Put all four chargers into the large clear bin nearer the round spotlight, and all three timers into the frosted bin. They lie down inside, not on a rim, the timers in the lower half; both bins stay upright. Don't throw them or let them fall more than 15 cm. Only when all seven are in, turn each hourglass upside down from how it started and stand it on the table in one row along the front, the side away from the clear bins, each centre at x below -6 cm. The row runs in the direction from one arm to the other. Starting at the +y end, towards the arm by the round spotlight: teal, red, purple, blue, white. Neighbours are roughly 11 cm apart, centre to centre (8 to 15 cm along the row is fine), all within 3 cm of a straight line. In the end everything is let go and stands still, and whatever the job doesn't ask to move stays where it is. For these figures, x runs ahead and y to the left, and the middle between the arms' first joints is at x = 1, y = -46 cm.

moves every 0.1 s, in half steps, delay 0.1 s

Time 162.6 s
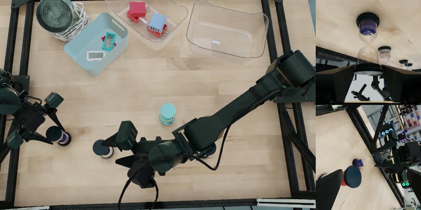C574 R468680270407537503469416544079 L429703284560563451564500577046

R509480489532500524500 L503476499
R511482491532500524500 L508472498484492499490
R511484491532500524500 L513472499471482500490
R511484491532498524500 L514474500466478501490
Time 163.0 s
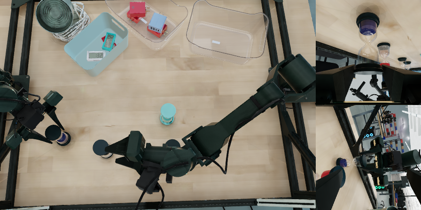C574 R470676268402519508483404523079 L430699284562560449561504579046

R511484488532498524500 L514476500466478501490
R508488491527500518500 L517478500464478500490
R506488494520500513500 L517478500465478498490
R504494498510500507500 L519478501465478498490
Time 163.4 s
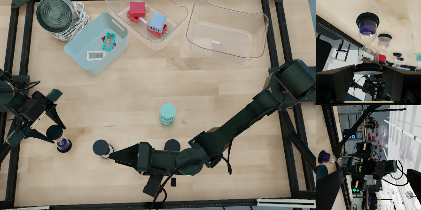C574 R472673266400504508497400505079 L432695283568549446550522584046

L519478501467478499490
L519478501466478501490
L519476501464478500490
L519480501464478500490
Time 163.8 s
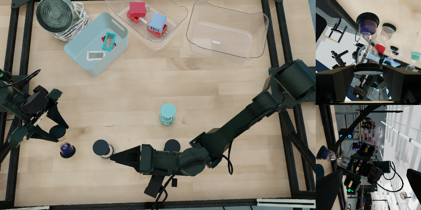C574 R472672265400500508500400500079 L436690284578534448535545582046

L522478500465480498490
L521478502465480498490
L521478502466478501490
L519480501466478501490
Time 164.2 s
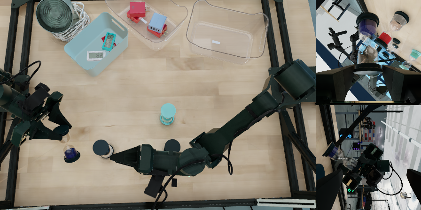C574 R472672265400501508499400500079 L440686284586520453525564573046

L519480501464478500490
L521482502464478500490
L521480502464478500490
L521480502464478500490
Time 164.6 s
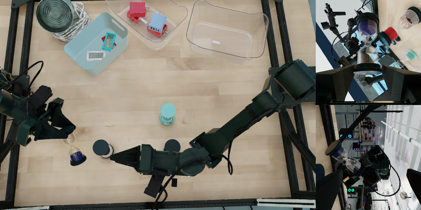C574 R472672265400501508499400500079 L444683284592512463513580559046

L519482501467478499490
L513486502479486498490
L512486501481488499490
L514488500478488500490
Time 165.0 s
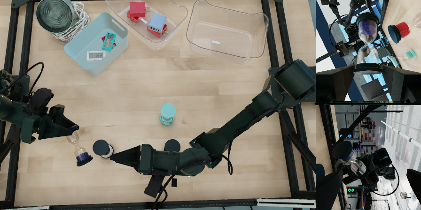C574 R472672265400501508499400500079 L447681284596506473507589545046

L512486501477488502490
L512486503480486501490
L512488501481486499490
L512490501481488499490
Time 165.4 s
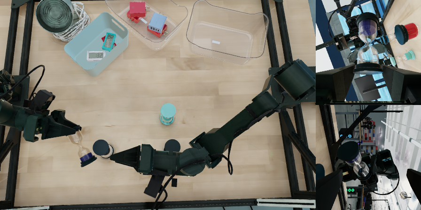C574 R472672265400501508499400500079 L449679284598504480503594534046

L511490502484490499490
L509492501486492500490
L507492500486492500490
L506492502487492501490
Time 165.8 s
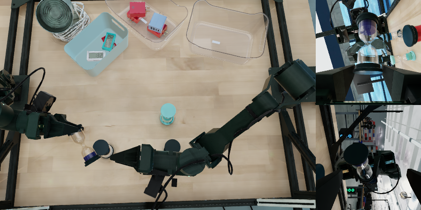C574 R472672265400501508499400500079 L451677284599501487502597523046

L507494500488492499490
L507492500489494498490
L506492499491494499490
L503496502493496500490
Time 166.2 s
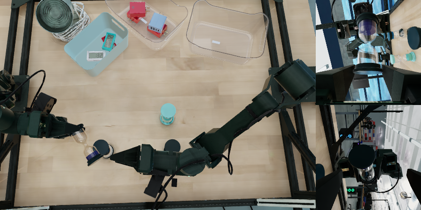C574 R472672265400501508499400500079 L453676284600500492501599514046

L504496501493496500490
L504496501493496500490
L503494499493494500490
L502494501493494500490
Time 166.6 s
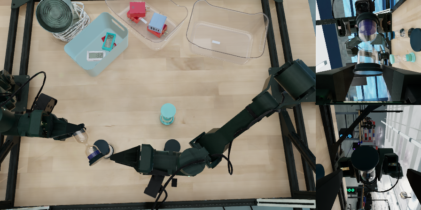C574 R472672265400501508499400500079 L454675284600500495500600510046

L504496501493496500490
L506494502493496500490
L504494501493496500490
L504496501493496500490
